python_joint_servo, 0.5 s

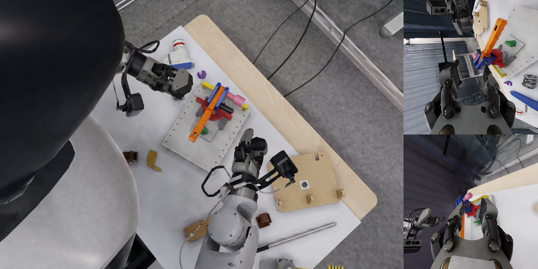R joints -95 -61 62 -98 -18 -7 2, 399 -83 185, 79 57 -23, 18 -58 -80, 35. L joints 89 -42 -58 -105 148 -2 28, 336 106 225, 42 -83 -37, -28 27 -92, 49. Camera 142 -192 1115, 17 20 -96, 76 -65 0
right.servo_j([-1.654, -1.059, 1.078, -1.703, -0.321, -0.119, 0.027])
right.gripper.move(0.035)
left.servo_j([1.554, -0.730, -1.019, -1.828, 2.579, -0.032, 0.486])
left.gripper.move(0.049)

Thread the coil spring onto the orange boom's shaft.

right.servo_j([-1.816, -0.640, 1.208, -2.111, -0.723, 0.206, 0.167])
right.gripper.move(0.036)
left.servo_j([1.086, -0.678, -0.758, -1.983, 2.217, -1.002, 0.031])
left.gripper.move(0.051)
